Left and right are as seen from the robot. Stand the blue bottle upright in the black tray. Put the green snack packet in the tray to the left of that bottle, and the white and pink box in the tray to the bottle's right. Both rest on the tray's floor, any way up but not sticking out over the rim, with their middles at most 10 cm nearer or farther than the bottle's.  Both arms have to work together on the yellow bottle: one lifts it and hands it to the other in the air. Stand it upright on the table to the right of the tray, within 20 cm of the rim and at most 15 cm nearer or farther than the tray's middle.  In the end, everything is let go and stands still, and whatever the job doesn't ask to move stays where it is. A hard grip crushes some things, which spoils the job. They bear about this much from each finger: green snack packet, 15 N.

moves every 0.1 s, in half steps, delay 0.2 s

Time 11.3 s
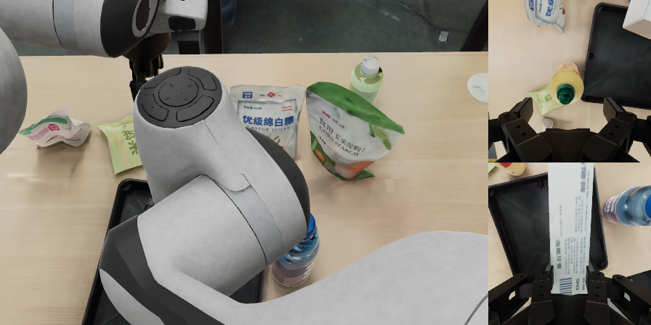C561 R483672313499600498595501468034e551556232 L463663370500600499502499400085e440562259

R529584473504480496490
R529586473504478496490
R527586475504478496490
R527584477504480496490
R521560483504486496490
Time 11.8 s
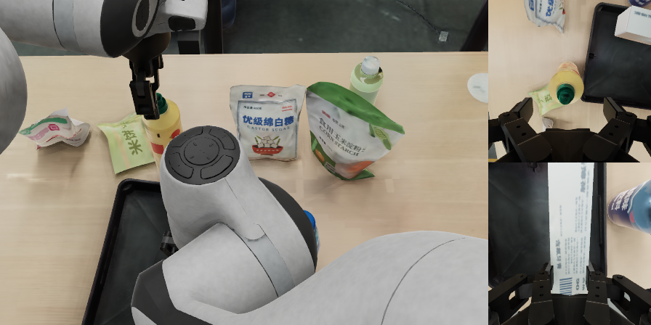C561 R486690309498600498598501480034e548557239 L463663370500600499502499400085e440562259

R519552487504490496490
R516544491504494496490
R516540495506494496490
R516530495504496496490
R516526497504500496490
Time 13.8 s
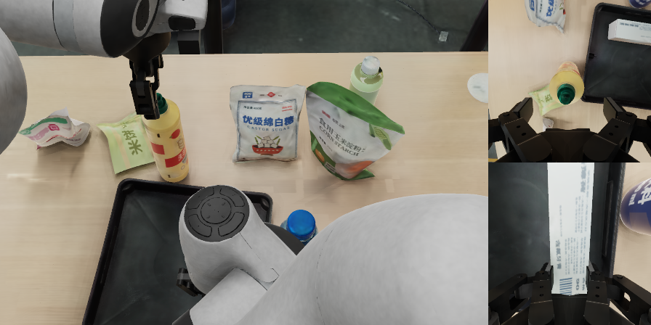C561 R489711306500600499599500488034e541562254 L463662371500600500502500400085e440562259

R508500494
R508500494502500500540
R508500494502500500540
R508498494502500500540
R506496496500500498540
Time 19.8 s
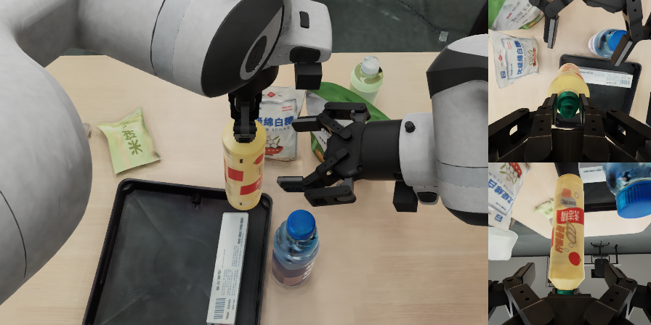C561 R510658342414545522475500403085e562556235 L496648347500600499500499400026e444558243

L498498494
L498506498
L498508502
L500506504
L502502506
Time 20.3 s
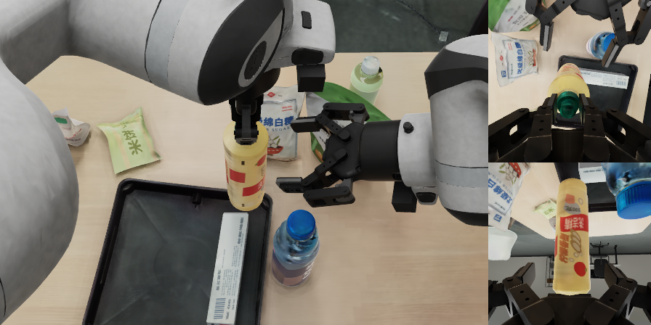C561 R510658342414546522475500403085e562556236 L496646345500600501501501400026e443557239

L502502508
L502502508
L502502508
L502502508
L504500508
L504500508
L504498506
L502498504
hold
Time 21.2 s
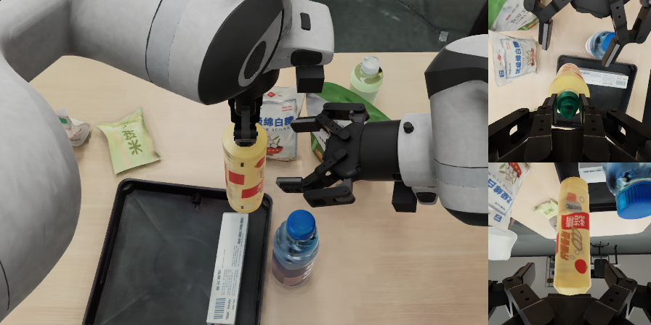C561 R510658342414546522475500403085e562556236 L496646345500600500501500400026e443557240

hold
hold
hold
hold
R500502496
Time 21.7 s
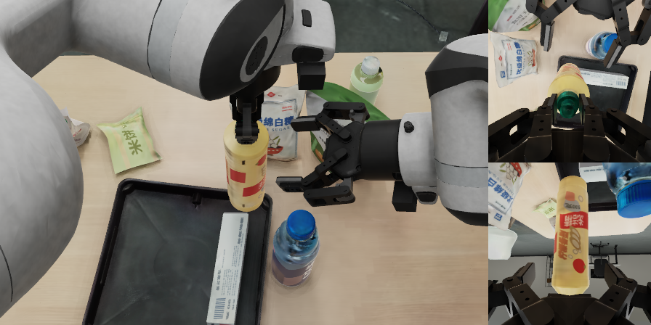C561 R510658342414545522475501403085e562556235 L497646346500600500501500400026e444557241

R500502496
hold
hold
hold
hold
hold
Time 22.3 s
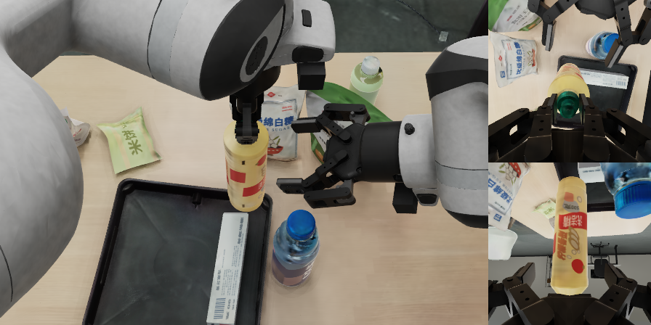C561 R510658342414546522475501403085e561556235 L497646346500600500501500400026e444557241

R482510505
R461520510
R441532515
R427542518
R429550523
R435554529
R446548535
R454542540
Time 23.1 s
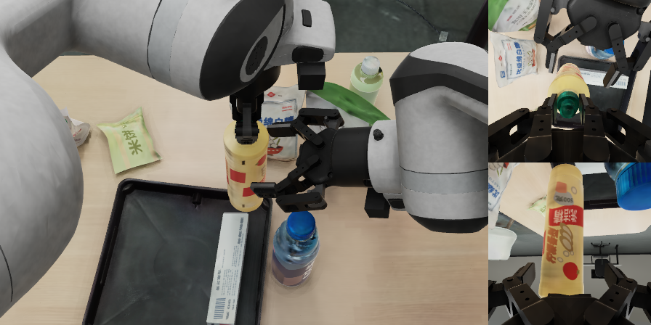C561 R500660341414545523475500403085e560556237 L497646346500600500501500400026e444557241

R464532538
R474526535
R484520531
R489516529
R489514527
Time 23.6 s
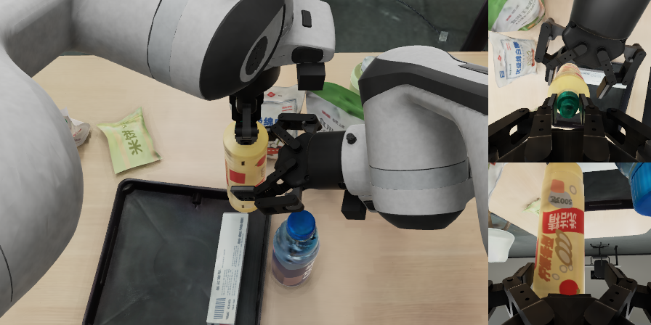C561 R495665342414546522475500403085e557557242 L497646345500600499501499400026e444557241

R489514527
R489516523500500502460
R491516518498500500460
R496512510498500500460
R498504502498500500460
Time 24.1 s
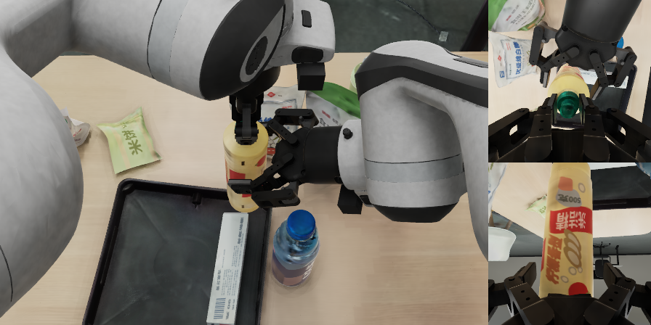C561 R494665345414546523475501403074e556557244 L497646345500600499501499400026e444557241

R502498498500500500460
R504498498500500502460
R504498498500500502460
R504498498500500502460
R504498498
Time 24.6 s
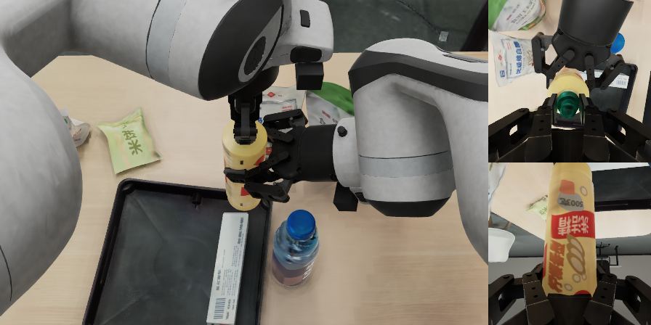C561 R493667346414546522475500403049e555558247 L496646346500600499501499400026e444557241

R504498496
R504498496
R504498496
R504498496
R504500496
R502500496
hold
L498500498500498500540
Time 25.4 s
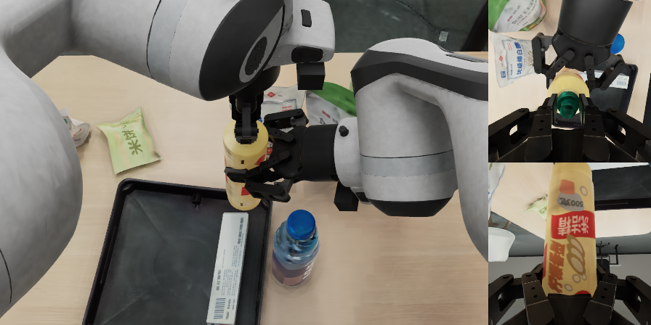C561 R493667346413545522475500403049e555558247 L497646346500600500501500400026e444557241

L498500498500498500540
L498498498500498500540
L498502498500498500540
R496486506 L498510498498498500535
R494478508 L498518498496498502522
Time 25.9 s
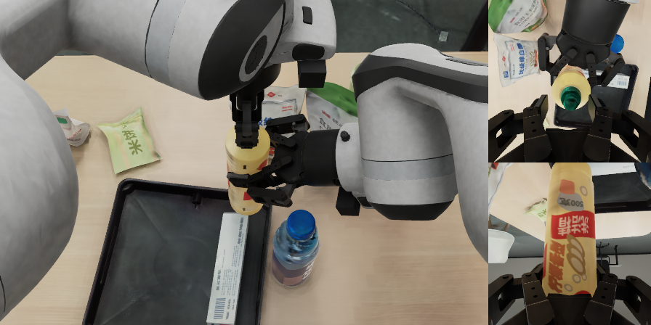C561 R494669345414546521475499403049e555558247 L497644346501600502501502400056e443557240

R514470509 L498498498496498502509
R534462508 L498474500
R560460505 L482488509498502502500
R578462498 L465508520498506502500
R591472490 L450540532502516504500
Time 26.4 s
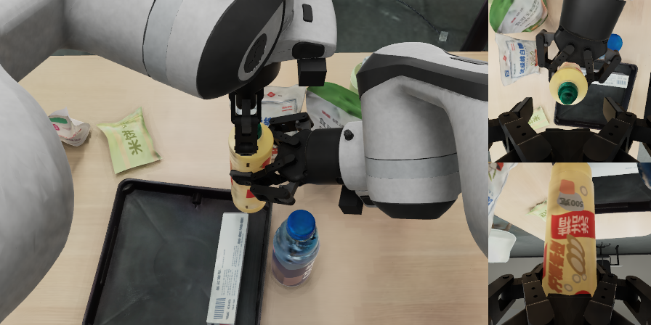C561 R496668347414545523474500403049e556558247 L497642345501600502501502400085e443557239

R593484483 L438566539504526508500
R589502476494496500490 L434584543508532510500
R583516472494496500490 L438592545510534510500
R576528470494496500490 L442596545510534510500
R572538469496494500490 L442596545510536510500
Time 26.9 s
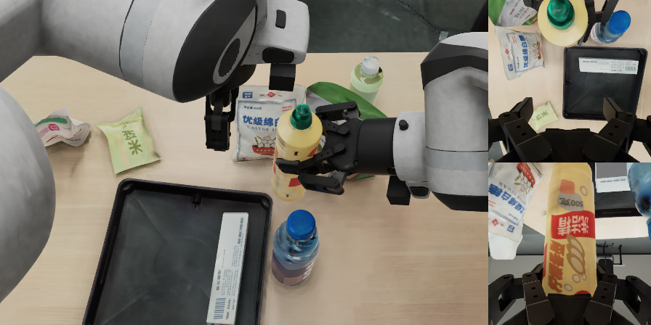C561 R513665349414545525473502404049e560557246 L489646349498600505490505401085e442556239

R570550467496492498490 L442594547510536510500
R570558469496492498490 L442594547510536510500
R564564461496492500490 L442592547510536510500
R558566453494492500490 L442592547508536510500
R539566436494492500490 L444594545508536510500
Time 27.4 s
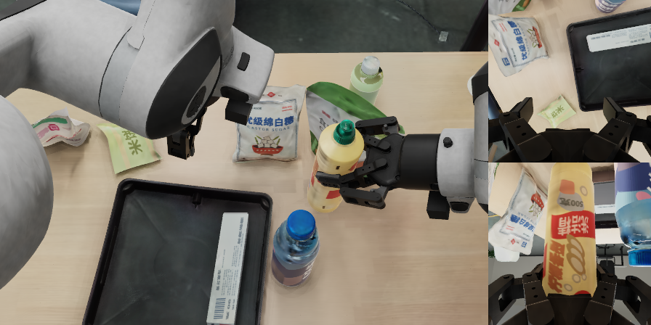C561 R527671346415545526472502404049e562558248 L479660355495599513469511406085e442557242

R524562421494492500490 L444594547510536510500
R508558418496492500490 L444594545510538510500
R498556420496492502490 L444596545510538508500
R495552442496492502490 L444596543508538508500
R496552462496494502490 L442596543508536508500
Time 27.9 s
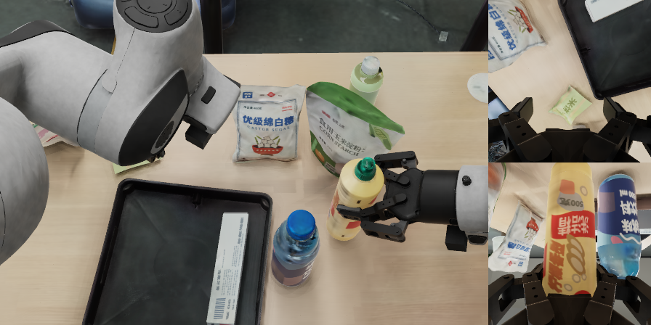C561 R534683338415546526472502404049e564560253 L469673361493598521449515415085e441558248

R497544480496496504490 L442596543510536510500
R496536490 L444596543510536510500
R496524494 L446598543510536510500
R498512498 L446598543508538508500
R498504502 L446600543508538508500
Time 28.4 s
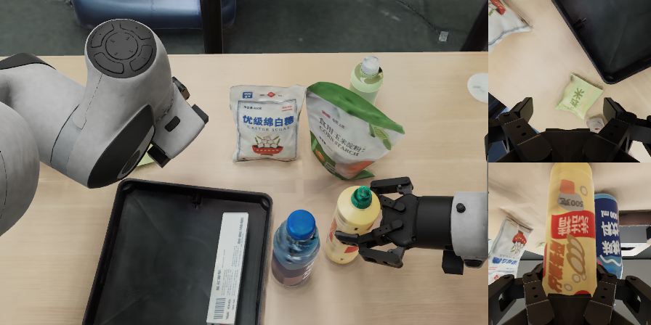C561 R534690332415547523474501403049e564561256 L459685367493595529431517429085e439562257

L444600541508538508500
L460580534506526506500
L464574532506524506500
R498504500 L470566535506524506500
R498506498 L470562537506524506500
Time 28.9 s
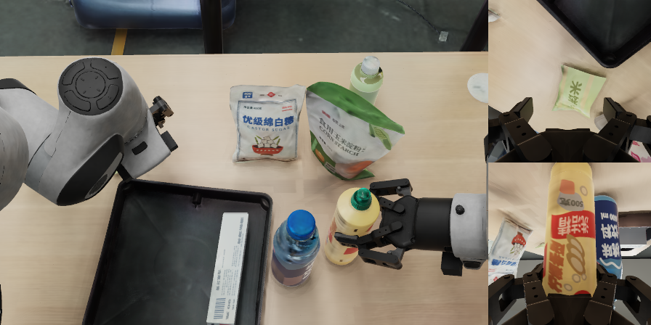C561 R534691332414546523474501403049e564561257 L449698372495593536419517445085e437567267

R500506498 L476554533504518506500
L478554531502516504500
L481552529502514504500
L483550529502514504500
L481550527502512504500
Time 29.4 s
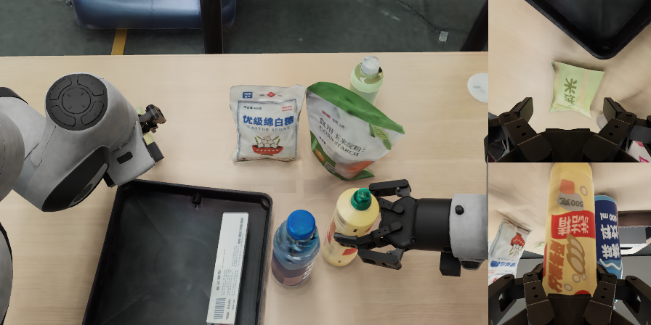C561 R534692332414545522475499403049e564562259 L445703374497592539413517453085e436570273

L481548525502512504500
L483548525500510504500
L483546523500508502500
L485546523500508502500
L485542521500506502500
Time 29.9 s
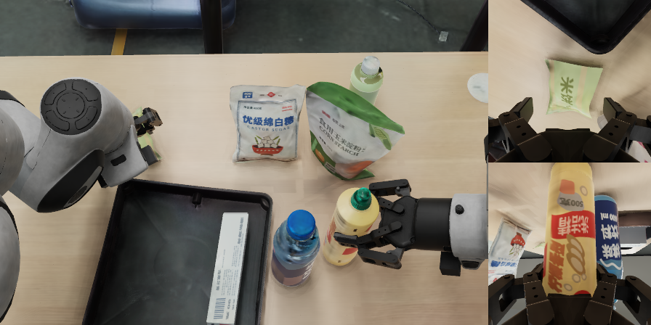C561 R534692332414545522475499403049e564562259 L443707376497592540411516456085e435572276

L487538519500506502500
L489536517500506502500
L491532518500506502500
L491532516500506502500
L491532516500506502500
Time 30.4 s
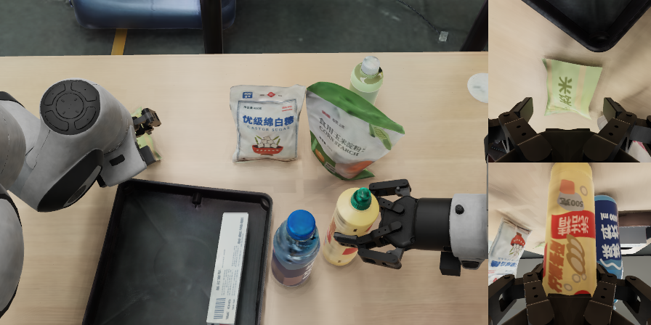C561 R534692332414545522475499403049e564562259 L442708377497592540411516457085e435574278

L491530514
L494526510
L498516506
L500506502
L502496500
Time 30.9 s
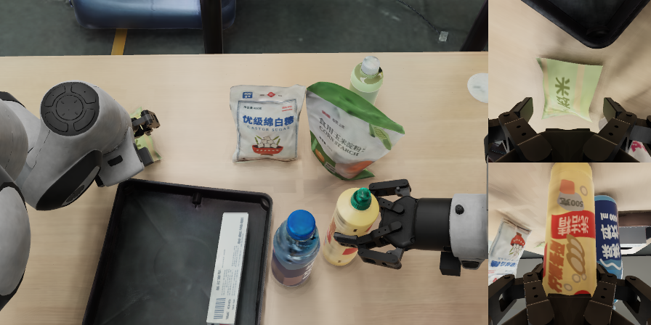C561 R534692332414545522475499403049e564562259 L441712379498592540410516459085e435576281

L502490498
L502490496
L502492494
L502492494
L502492492
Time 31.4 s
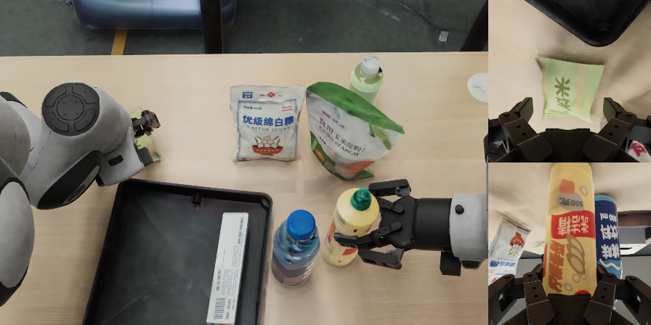C561 R534692332414545522475500403049e564562259 L441713380498592540410516459085e434578282

L502492492
L502492492
L500494492
L500496490
L498500490
L498502492
L498502494
hold
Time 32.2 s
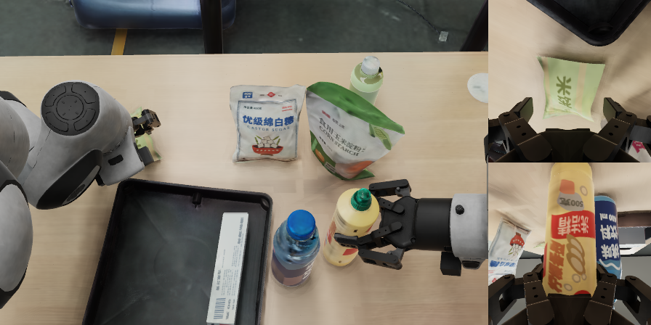C561 R534692332414545522475500403049e564562259 L441712379498591540410516460085e435577281

hold
hold
hold
R498498500500500500536 L496512506
R498498500500500500536 L493526512
R498498498500500500536 L493540512
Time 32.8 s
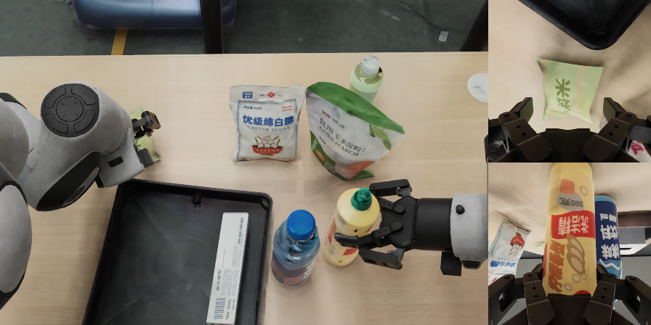C561 R534692332414545522475500403049e564562259 L441712379498592540410516460085e435577281

R500500498500500500527 L497554512
R500508494498500500513 L503558514
R502514492 L511554519
R521504489 L517544525
R537490488 L521534531
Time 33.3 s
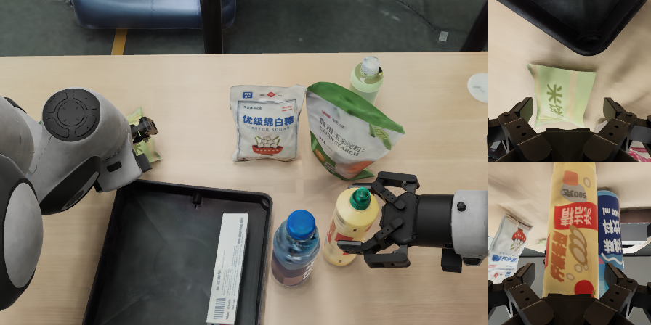C561 R534690332413545523475501403085e564561257 L440716377496592539410514459085e436578282

R559472487 L522528533504502500500
R571454487 L524524533502502502500
R575442488 L522526533498500510500
R571440487 L520530533495500516500
R559448487 L517534531491498522500
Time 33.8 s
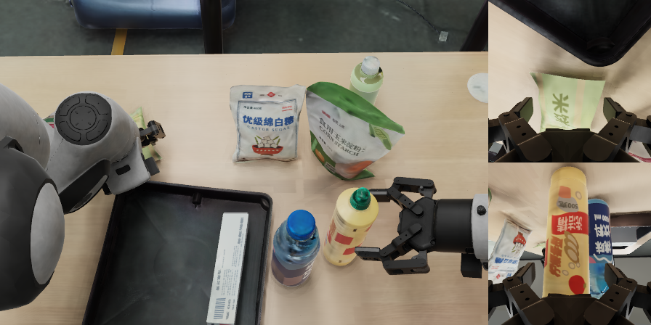C561 R541688329414546521476499403084e566560254 L443718378496592538409513460085e439580284

R547456488 L517534531491498524500
R528472491 L513532529493498518500
R514484495 L509530528497498512500
R504494496 L503528528
R500498496 L497528526502498502500
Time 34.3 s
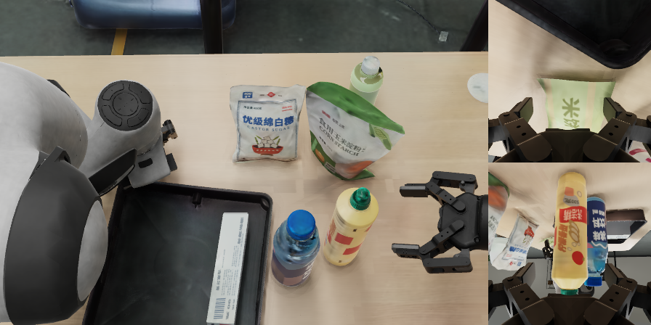C561 R551680328414546523475500403084e569558247 L446719379485593533408499460085e446581284

R500498496 L495526524502500498500
L497524522
L501524522
L503522522
L505522520502500496492
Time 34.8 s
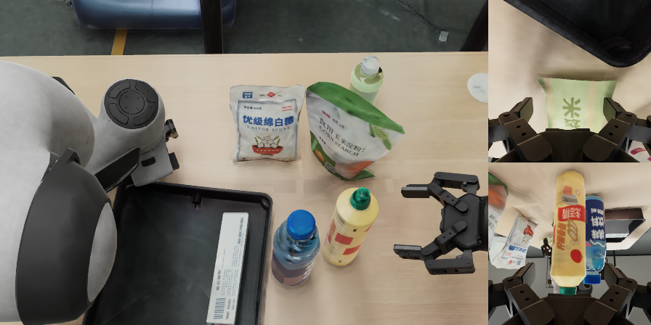C561 R551679327414545522475500403084e569558246 L446720379483593533409498459085e447582285

L505518516502500496492
L506514510502500496494
L506508504
L506502498
R502500502 L506498496
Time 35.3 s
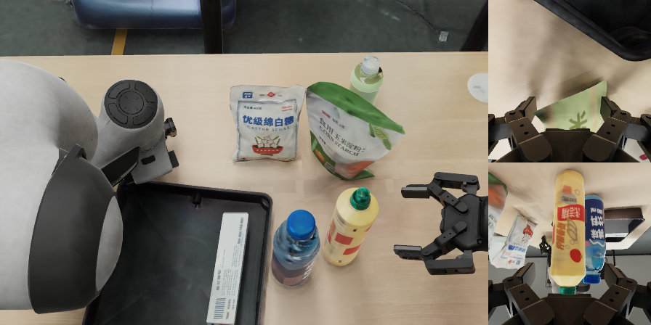C561 R551679327413545522475500403084e569558246 L445723382484593534408499460077e447585287

L504480496
L500464496
L498446496
L494434494
L492428490
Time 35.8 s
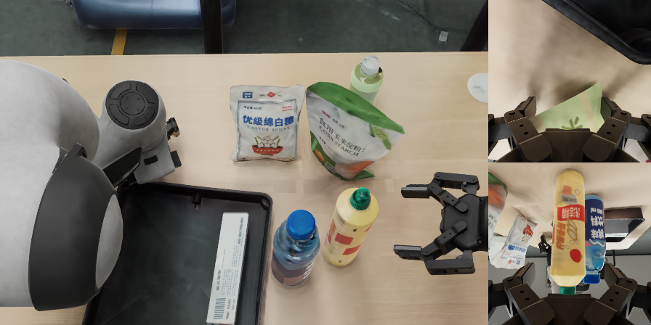C561 R551679327413545522475500403084e569558246 L447723383485593534408501460077e447585287

L489434483
L489442477496500504500
L489452473494500504500
L490458467492502504500
L490462467492502504500
